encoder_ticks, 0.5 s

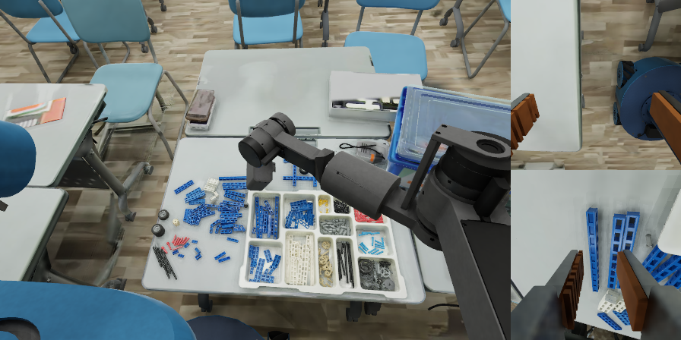R joints 13 82 -57 -100 -58 -44, 512 -118 60, 21 31 -93, -97 -5 -24, 20. L joints -47 17 -115 -104 103 -48, 305 434 225, -2 -3 -100, 7 -100 2, 68. Camera 79 -212 749, 54 10 -84, 7 -100 -7
2196,2986,1394,907,1385,1544,20,1517,2245,740,863,3219,1505,68

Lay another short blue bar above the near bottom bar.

2168,3023,1401,866,1396,1576,21,1517,2245,740,863,3219,1505,68
